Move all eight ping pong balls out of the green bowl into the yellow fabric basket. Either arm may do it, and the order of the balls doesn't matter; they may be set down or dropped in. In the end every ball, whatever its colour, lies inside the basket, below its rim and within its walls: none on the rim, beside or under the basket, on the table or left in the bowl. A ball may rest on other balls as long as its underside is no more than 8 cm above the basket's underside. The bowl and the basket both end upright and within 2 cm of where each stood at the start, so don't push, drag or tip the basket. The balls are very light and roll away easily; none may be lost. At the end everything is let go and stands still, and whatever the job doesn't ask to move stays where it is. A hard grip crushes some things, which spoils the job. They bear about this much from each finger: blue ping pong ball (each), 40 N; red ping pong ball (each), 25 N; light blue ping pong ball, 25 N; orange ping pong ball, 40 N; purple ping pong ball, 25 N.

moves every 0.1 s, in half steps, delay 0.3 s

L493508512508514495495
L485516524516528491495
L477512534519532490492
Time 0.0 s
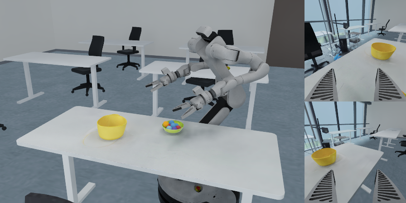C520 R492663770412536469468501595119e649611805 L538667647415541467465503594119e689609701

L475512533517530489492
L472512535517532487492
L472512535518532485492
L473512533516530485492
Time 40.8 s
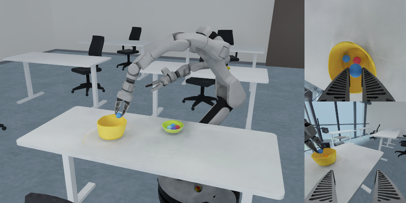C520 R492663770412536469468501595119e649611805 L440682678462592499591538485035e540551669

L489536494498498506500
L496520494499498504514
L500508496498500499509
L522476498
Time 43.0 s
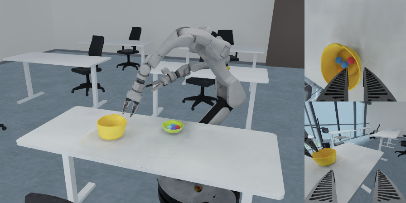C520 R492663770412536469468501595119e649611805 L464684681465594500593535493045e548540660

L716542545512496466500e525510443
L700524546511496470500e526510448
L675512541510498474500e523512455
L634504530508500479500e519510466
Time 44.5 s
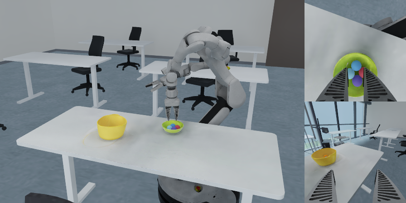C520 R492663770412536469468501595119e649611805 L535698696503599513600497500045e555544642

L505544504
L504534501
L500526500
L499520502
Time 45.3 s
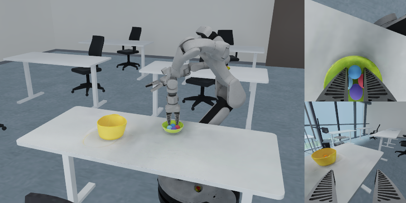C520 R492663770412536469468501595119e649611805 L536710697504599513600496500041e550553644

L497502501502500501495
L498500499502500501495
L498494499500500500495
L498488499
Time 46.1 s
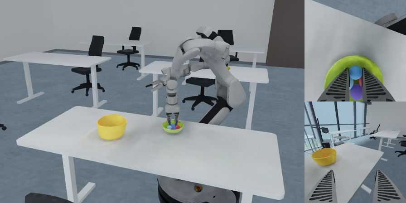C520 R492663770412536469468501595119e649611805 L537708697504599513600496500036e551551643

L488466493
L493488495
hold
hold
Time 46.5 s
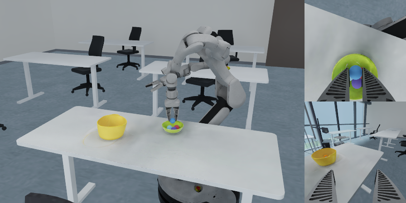C520 R492663770412536469468501595119e649611805 L534698696503599513600497500036e555544642

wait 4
L482490498501494503500
L463482495502488505500
L443472492503482510500
L432468488502478511500
L427466484502476511500
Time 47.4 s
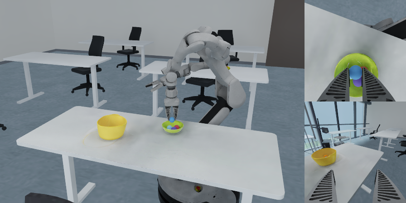C520 R492663770412536469468501595119e649611805 L532696696502599514600498504036e557542641

L425468483503476510500
L425470483503476510500
L425470483502478511500
L427472484502478511500
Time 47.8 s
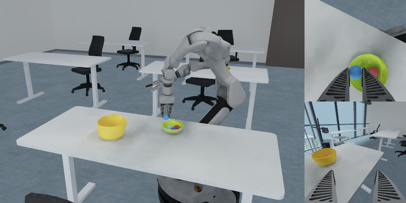C520 R492663770412536469468501595119e649611805 L519689693493599516598504519036e561540639

L427474484502476511500
L427476484503476510500
L429478485503478510500
L429482485503478510500
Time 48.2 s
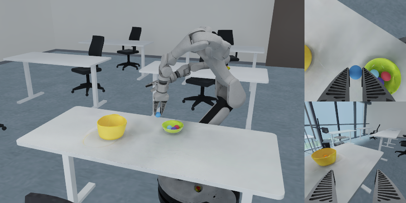C520 R492663770412536469468501595119e649611805 L505684691483597515593511535036e562540637

L429484485503478510500
L429486485503478510500
L431488485503478510500
L431492485503478510500
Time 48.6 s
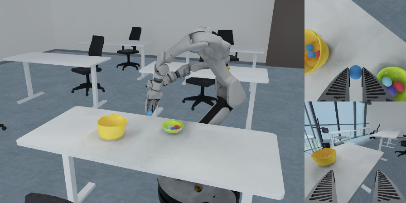C520 R492663770412536469468501595119e649611805 L491679688474595514585516549036e562540637

L429494485504478508500
L428496486504478508500
L426498488503478510500
L428502488505478510500
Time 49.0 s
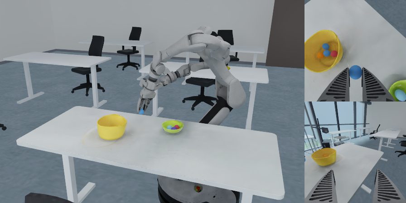C520 R492663770412536469468501595119e649611805 L475676684465593511574520564036e559543639

L428506488505478510500
L429512489503478510500
L429516491503478510500
L431524492505478508500
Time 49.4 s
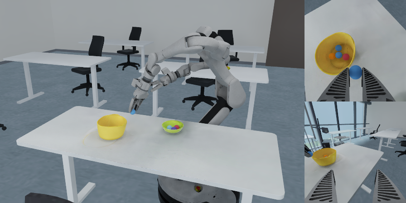C520 R492663770412536469468501595119e649611805 L462676681457590508563523574036e555546641

L433530490505478508500
L437538492503478510500
L441544493503478510500
L454548498504480508500
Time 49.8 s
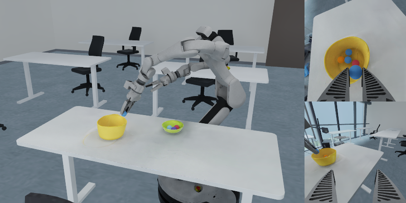C520 R492663770412536469468501595119e649611805 L448679678451587503549525584036e549553645

L462548499504482506500
L474540501504488506500
L483530500503490503500
L491516501501494503514
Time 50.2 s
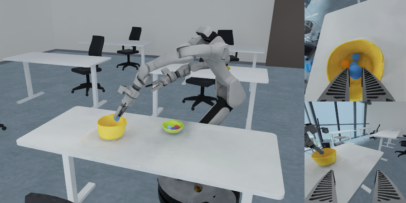C520 R492663770412536469468501595119e649611805 L437688676445584496534526591036e544563649

L495504502502498501509
L519472507
L538444506
L554422505
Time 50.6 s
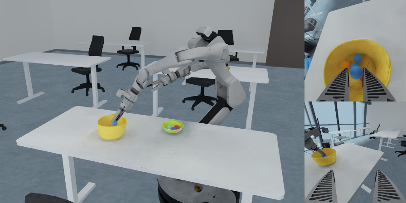C520 R492663770412536469468501595119e649611805 L435691676444583496530525592046e544565649

L560416505
L533446502
L507478498
L501496498
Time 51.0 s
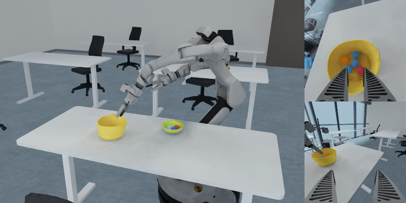C520 R492663770412536469468501595119e649611805 L446678678445583496530525592046e548558644

hold
hold
hold
hold
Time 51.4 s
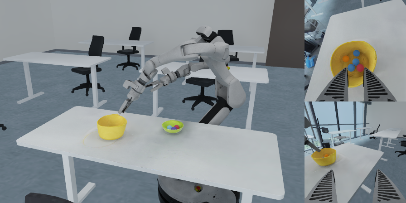C520 R492663770412536469468501595119e649611805 L447676678444583496530525592046e551555641

L509502510e499498502
L537514537504502495500e500490506
L575530568510504491500e500482511
L612540584512504485500e501474513
L648548580512500479500e503466516
L676552560510494474500e504462518
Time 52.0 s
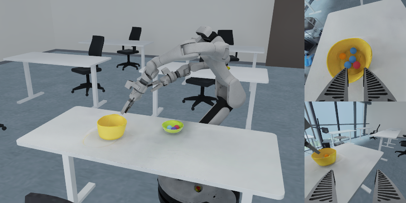C520 R492663770412536469468501595119e649611805 L456680685448585499532521593046e551553642

L694548535506488472500e506460519
L698540507502484471500e508460518
L689530484498480471500e509462516
L663518468494480476500e510468514
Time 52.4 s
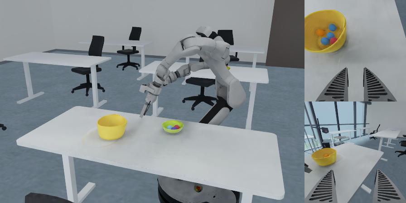C520 R492663770412536469468501595119e649611805 L493692696466594503530508595046e552547645

L627508468494482483500e509476510
L574502478495488490500e506484507
L525500490e502492505
L503500497
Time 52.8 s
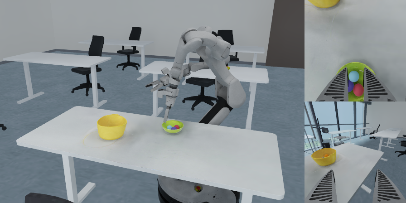C520 R492663770412536469468501595119e649611805 L529697691485599497516506598046e553541647

hold
hold
hold
hold
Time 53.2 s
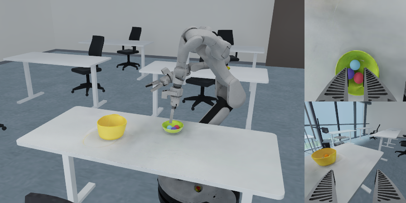C520 R492663770412536469468501595119e649611805 L533697690486599495515507599046e554540648

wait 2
L497514497
L495528496
L492542499
L492550499
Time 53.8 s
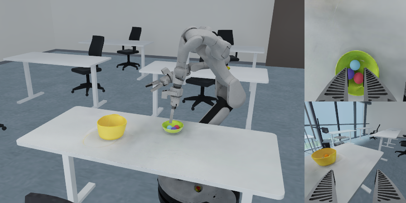C520 R492663770412536469468501595119e649611805 L533699689486599495514507599046e552542648

L494544500
L497534503
L497526503
L496520500
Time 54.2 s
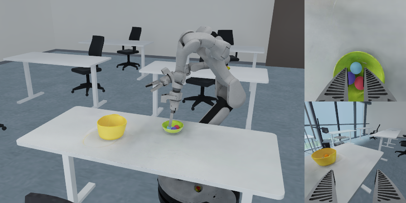C520 R492663770412536469468501595119e649611805 L531706689486599495514507599046e549546649

L496514500500502500495
L496510500500500500495
L497506501500500500495
L499504502502500501495
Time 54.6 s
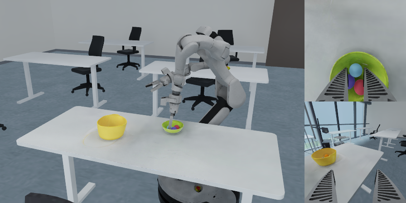C520 R492663770412536469468501595119e649611805 L531710689486599495515507599043e547550650

L497502501502500501495
L497502501500500500495e497496508
L499494502500500500495e499492508
L502488501
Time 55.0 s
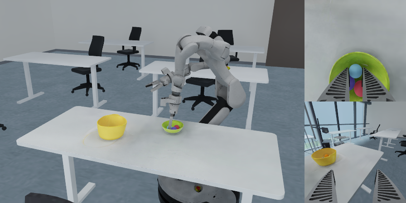C520 R492663770412536469468501595119e649611805 L531711689486599495515507599036e547550650

L502464501500500500508
L504444501
L498440499
L492444497
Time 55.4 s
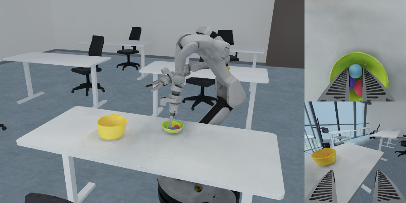C520 R492663770412536469468501595119e649611805 L531708689487599495514507599036e548547651

L492466497
L496486499
hold
hold
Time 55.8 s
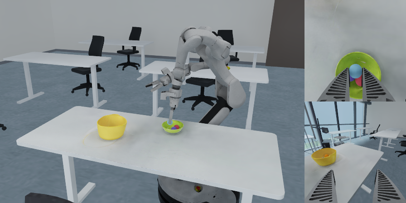C520 R492663770412536469468501595119e649611805 L530698689486599495514507599036e553540650

hold
L484490498499502502500
L465480496498504506500
L448472491497506508500
L439468492497508508500
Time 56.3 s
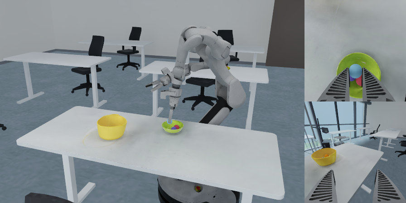C520 R492663770412536469468501595119e649611805 L530697689486599495515507599036e554538650

L431466490497510509500
L431468490497510509500
L431468490497508509500
L431470490497508509500
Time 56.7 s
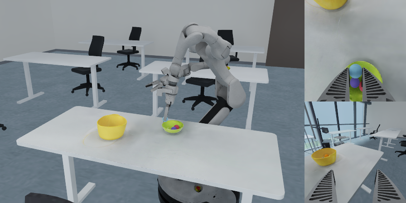C520 R492663770412536469468501595119e649611805 L519691687481598494520510598036e555534651

L431472490497508509500
L431472490497508509500
L429474489497510509500
L429476489497510509500
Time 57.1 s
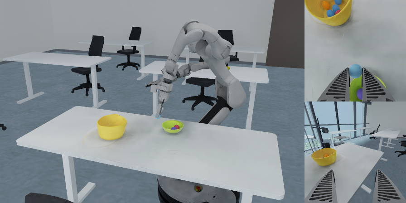C520 R492663770412536469468501595119e649611805 L506685686475597493524513596036e557531653

L431478490495508509500
L431478492495508509500
L429482491497510509500
L431486490497508509500
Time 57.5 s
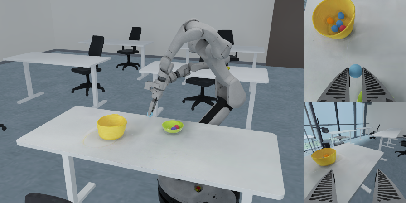C520 R492663770412536469468501595119e649611805 L491680684468594493530518594036e556530656

L433490490497508508500
L433492492497508508500
L431496492497508508500
L433498492495510507500
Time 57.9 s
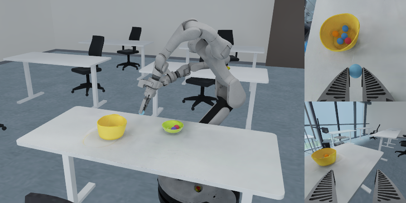C520 R492663770412536469468501595119e649611805 L478677682462592493534521592036e554530659

L433504490495508507500
L433506492497508508500
L433514492497508508500
L434518489495508507500
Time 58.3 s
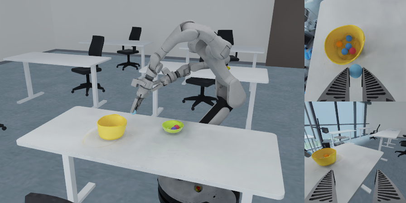C520 R492663770412536469468501595119e649611805 L464675680457590493538525589036e551534662

L438526490497508508500
L439530492497508508500
L443540494497508508500
L444544496497510508500
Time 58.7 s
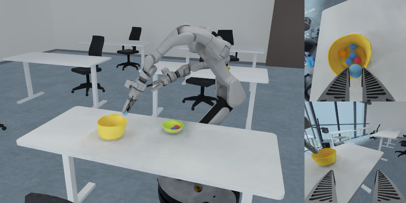C520 R492663770412536469468501595119e649611805 L450678678451587493541530586036e546540664

L456548497497508508500
L463546497497506508500
L475538499499506504500
L483530500
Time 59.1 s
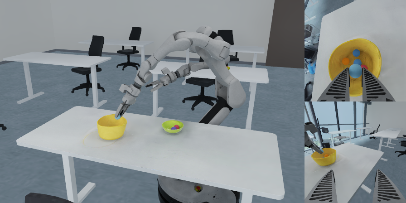C520 R492663770412536469468501595119e649611805 L439685677446584495544534583036e542549667

L491516501499502502514
L497506501499502502509
L518474502
L539446504
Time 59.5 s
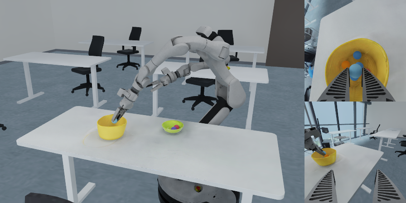C520 R492663770412536469468501595119e649611805 L435690676444583495546535582041e540553668

L549420505
L557412508
L533442504
L506474500
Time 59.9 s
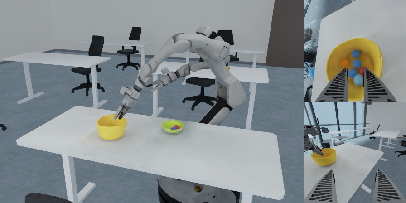C520 R492663770412536469468501595119e649611805 L443683678444583495547536581046e543547665

L498494499
hold
hold
hold
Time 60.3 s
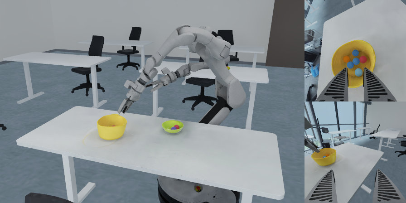C520 R492663770412536469468501595119e649611805 L447676678444583496546536581046e547539663

hold
hold
hold
hold
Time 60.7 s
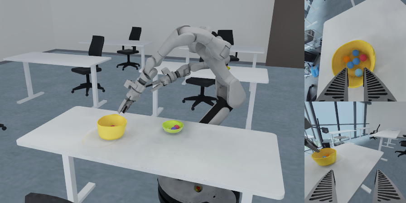C520 R492663770412536469468501595119e649611805 L447675678444583496546536581046e547539663

L516510510500504496500e500500500
L558536534497518486500e501502498
L618566562493534472500e500502496
L675588575492548459500e500504494
L717592565488556451500e499506491
L739578539483560447500e499506491
L740558509480560450500e500506489
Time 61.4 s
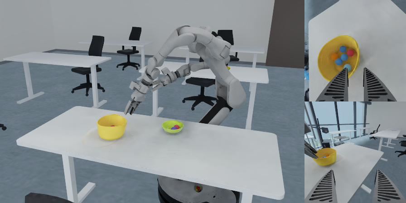C520 R492663770412536469468501595119e649611805 L467686689459591503569529567046e548539662

L718536480478556456500e500506489
L685516461478550462500e499506491
L643504452479540471500e498506493
L601498458482530479500e498506495
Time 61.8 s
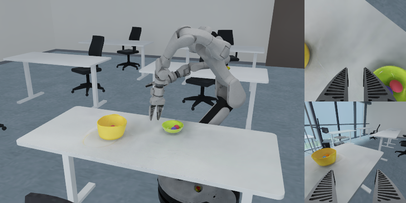C520 R492663770412536469468501595119e649611805 L513697693493600500596507528046e548539661

L559498473490518488500e500506496
L526500488496506494500e499504497
L510502497
L504502500
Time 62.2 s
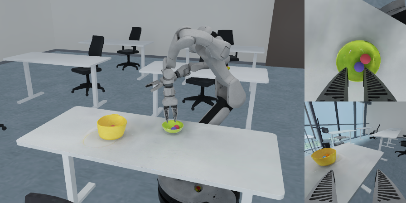C520 R492663770412536469468501595119e649611805 L534697685507599488600493506046e548540659

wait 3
L503514497
L503528497
L504542495
L506550496
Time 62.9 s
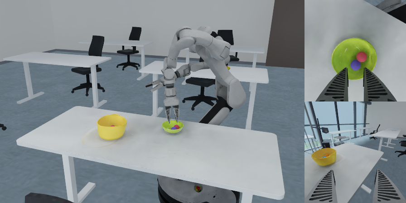C520 R492663770412536469468501595119e649611805 L536698685508599487600492505046e547542659

L507544498
L504534501
L502524501
L500520500
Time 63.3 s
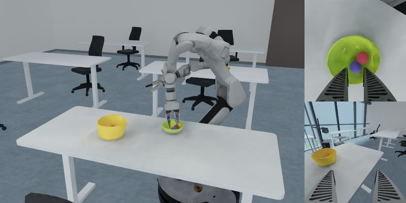C520 R492663770412536469468501595119e649611805 L537707683508599487600492505046e544547659

L500514500500500500495
L499510502500500500495
L499506502502500501495
L498502499502500501495
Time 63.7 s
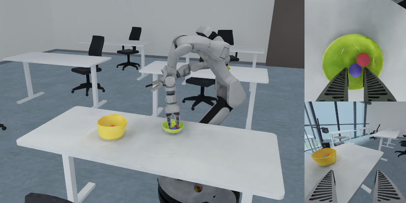C520 R492663770412536469468501595119e649611805 L537710683508599487600492505043e543550659

L500500500500500500495
L502500501500500500495
L499494502500500500495
L499488502
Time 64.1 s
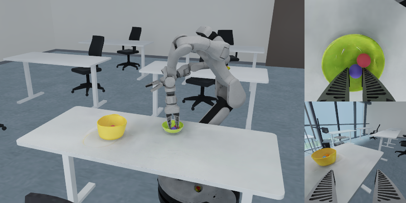C520 R492663770412536469468501595119e649611805 L537711683508599487600492505037e543551659

L496464505500500500508
L494442504
L487438500
L484444498
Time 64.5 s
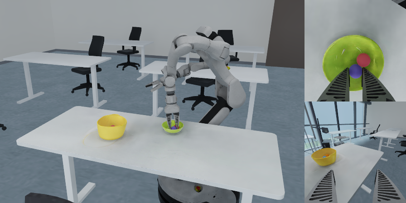C520 R492663770412536469468501595119e649611805 L537708684509599488600492505036e544548659

L488468498
L495488496
L501496498
hold
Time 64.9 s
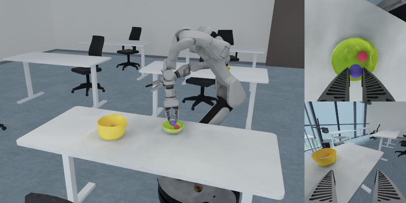C520 R492663770412536469468501595119e649611805 L535698685508599488600493505036e547541659

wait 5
L481498499500496504500
L460498498504492508500
L436492494506486513500
L426488494505484515500
L423482495505482515500
